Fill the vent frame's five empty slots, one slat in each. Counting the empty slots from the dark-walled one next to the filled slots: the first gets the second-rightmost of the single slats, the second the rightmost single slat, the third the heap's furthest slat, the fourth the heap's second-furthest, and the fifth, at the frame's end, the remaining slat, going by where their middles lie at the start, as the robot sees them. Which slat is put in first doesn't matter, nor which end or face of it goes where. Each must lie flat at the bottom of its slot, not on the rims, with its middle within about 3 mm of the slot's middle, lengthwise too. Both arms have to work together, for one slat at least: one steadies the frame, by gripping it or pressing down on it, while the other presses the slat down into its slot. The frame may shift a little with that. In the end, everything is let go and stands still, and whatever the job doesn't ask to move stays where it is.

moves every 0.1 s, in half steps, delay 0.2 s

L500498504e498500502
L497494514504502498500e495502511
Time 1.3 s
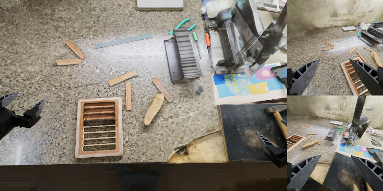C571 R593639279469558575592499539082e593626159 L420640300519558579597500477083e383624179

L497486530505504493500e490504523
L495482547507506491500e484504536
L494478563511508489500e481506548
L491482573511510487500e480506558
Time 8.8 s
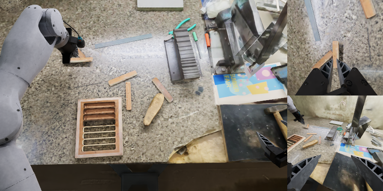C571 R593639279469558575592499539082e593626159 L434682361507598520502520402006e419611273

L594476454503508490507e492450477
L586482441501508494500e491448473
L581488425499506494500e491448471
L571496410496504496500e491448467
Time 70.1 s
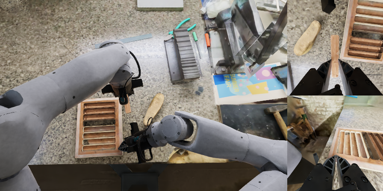C571 R480690266423562482476500597000e603642253 L486682314507600497404505472017e445578260

L472516461494440499490e513472469
L460516464496434500490e515470466
L448514465498430504490e512470463
L438512464499430506490e512472463
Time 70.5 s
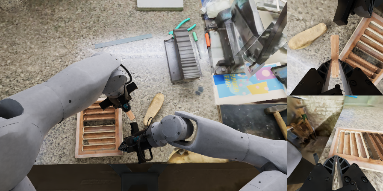C571 R480690266423562482476500597000e603642253 L483685307511599496422506438017e447573255

L432510463499430508490e512474463
L426508463497432510490e512476465
L428504463497436510490e511480467
L434502465499444510490e509482469
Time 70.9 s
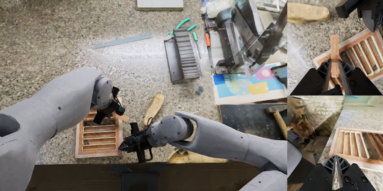C571 R480690266423562482476500597000e603642253 L469688299507600499469502405017e449568248

L444500468499454510490e509486473
L457500474499466508490e508490481
L474500487500480504490e505494487
L489498495500492502490e501498494
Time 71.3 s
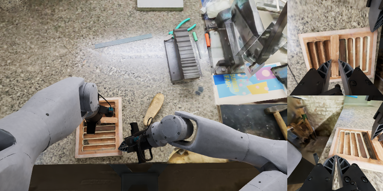C571 R480690266423562482476500597000e603642253 L458688292501600500503500400017e451565243

L496498498
hold
hold
hold
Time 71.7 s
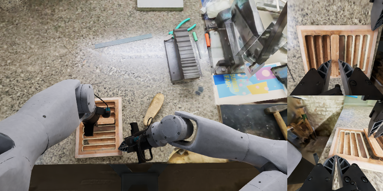C571 R480690266423562482476500597000e603642253 L457688292500600500506500400017e451564242

R500502500 L500502500
L500506500
R498502500 L500508500
R498502500 L500508500
L500508500
R500502502 L502508500
R500502502 L502508500
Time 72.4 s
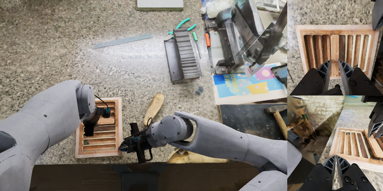C571 R480691266423562481476500597000e602642253 L457690292500600500506500400017e451565243

R500504502 L500508500
L500508500
L500506500
L500506500
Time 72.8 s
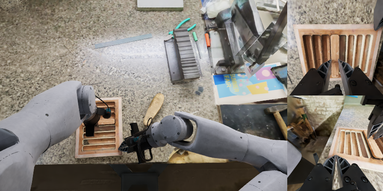C571 R480691266423561481476500597000e602643253 L457691292500600500506500400017e451565244

L500506500
L500504500
hold
hold
